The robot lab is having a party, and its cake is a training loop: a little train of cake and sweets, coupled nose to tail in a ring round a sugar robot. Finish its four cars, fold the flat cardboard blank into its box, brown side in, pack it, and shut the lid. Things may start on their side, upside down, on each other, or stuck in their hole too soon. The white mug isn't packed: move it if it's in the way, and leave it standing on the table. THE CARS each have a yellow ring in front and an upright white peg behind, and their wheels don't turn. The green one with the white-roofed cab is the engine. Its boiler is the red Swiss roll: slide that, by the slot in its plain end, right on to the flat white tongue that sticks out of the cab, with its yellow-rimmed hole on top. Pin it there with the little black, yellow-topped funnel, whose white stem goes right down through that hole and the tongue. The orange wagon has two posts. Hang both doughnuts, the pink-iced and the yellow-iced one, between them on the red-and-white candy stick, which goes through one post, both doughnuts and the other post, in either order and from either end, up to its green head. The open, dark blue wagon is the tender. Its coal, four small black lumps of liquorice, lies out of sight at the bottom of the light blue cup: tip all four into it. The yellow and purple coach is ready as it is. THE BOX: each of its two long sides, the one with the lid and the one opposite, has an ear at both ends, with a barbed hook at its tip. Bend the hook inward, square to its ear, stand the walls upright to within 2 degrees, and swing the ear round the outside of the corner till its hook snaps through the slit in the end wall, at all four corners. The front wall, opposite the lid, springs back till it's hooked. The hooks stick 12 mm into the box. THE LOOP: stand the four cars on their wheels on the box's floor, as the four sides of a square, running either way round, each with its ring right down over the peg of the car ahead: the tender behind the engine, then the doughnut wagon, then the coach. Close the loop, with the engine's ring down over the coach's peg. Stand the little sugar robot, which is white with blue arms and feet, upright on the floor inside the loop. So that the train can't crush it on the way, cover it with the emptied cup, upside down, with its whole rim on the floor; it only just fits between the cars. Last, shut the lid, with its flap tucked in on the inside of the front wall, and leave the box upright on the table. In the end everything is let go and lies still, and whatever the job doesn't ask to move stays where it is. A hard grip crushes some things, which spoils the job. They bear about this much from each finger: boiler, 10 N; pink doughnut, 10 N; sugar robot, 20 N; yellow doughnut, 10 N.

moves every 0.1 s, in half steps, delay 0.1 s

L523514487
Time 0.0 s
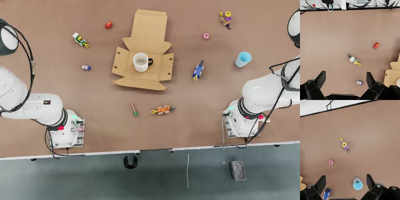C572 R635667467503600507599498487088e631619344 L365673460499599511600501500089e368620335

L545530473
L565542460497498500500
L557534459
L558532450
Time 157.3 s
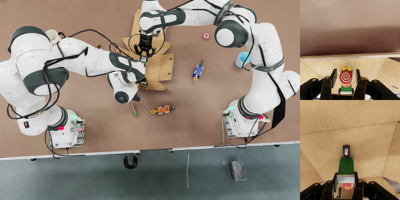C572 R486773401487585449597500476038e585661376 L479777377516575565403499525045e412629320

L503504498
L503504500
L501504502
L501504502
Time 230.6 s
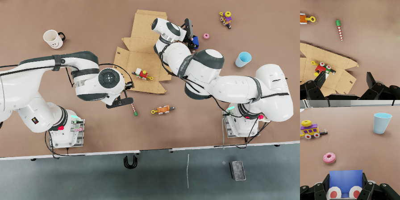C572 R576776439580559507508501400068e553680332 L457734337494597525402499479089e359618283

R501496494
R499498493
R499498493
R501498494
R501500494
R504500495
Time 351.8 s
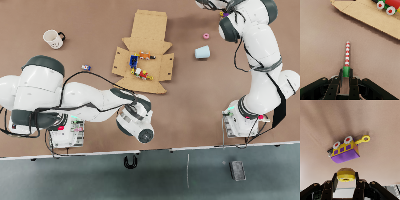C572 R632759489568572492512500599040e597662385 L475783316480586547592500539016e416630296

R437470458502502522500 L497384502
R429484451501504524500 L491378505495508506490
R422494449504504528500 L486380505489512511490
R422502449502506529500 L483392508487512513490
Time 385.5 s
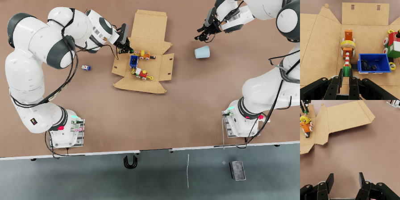C572 R573763443440578520536503593059e627624357 L466773418556582492486500401016e408636342

R594492533503506498500
R593496535504506499500
R586500532504506499500
R565500528504504499500
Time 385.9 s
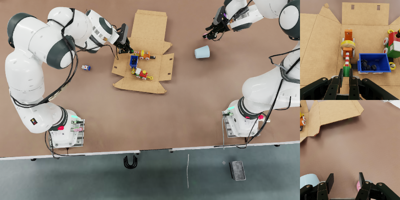C572 R585764447442579522539503592059e630625358 L466773418556582492486500401016e408636342

R548510526
R535518526504500499500
R528524526
R526524528
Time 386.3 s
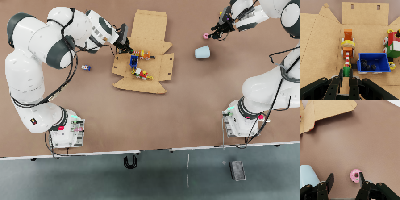C572 R594766448443579523542503591059e632625359 L466773418556582492486500401016e408635342

R525520532507500499500
R523516533507500499500
R522512531507500499500
R520510532509500498500
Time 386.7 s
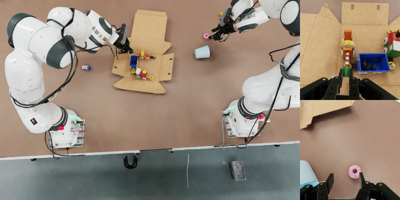C572 R597770449443579523542504591059e634627362 L466773418556582492486500401016e408635342

R522510531509500498500
R519508531509500498500
R518504529509502498500
R514500527509502498500
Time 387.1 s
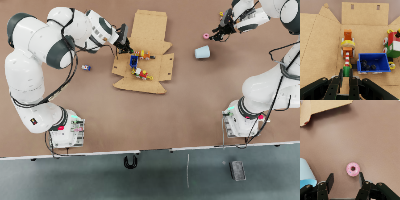C572 R598772449443579523542504591059e634628364 L466773418556582492486500401016e408635342

R511498527509502498500
R509496528509502498500
R509496528509502498500
R510496525506502498500
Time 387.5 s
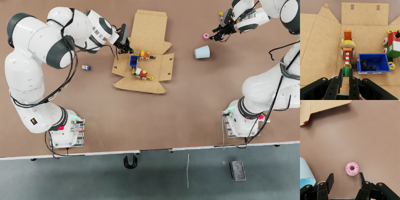C572 R599772450444579523542503591059e635628364 L466773418556582492486500401016e408635342

R506500518
R500502510
R495502504
R494502499
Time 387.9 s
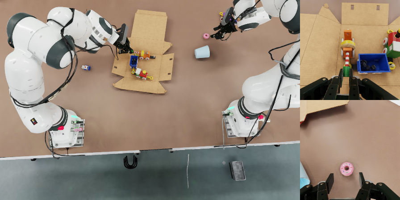C572 R600772453444579526542501591059e635629365 L466773418557582492486500401016e408635342

R496500498
hold
hold
R502496499
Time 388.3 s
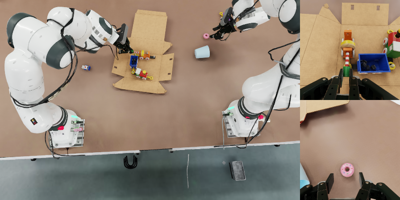C572 R599772453444579525542501591059e634629365 L466773418557582492486500401016e408635342

R502496499
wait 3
R488516504
R476530508 L498502501
R475534510
R471542512 L500502500500498500490
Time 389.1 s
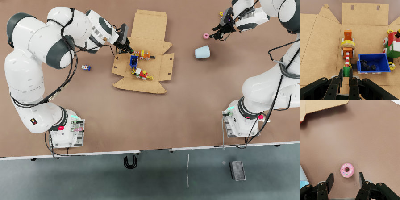C572 R599773453444579526543501590059e634630366 L466773418557582492486500401016e408635342

R473544514 L499502498
R474542515
R481532512
R484526512 L500500497500496500490
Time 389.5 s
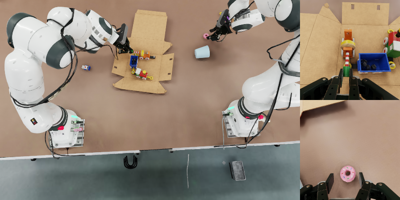C572 R595778454444579525543502590059e634633370 L465773418556582492486500401016e408635342

R486522511
R486520511
R485518509
R485520509 L500500497499494498490
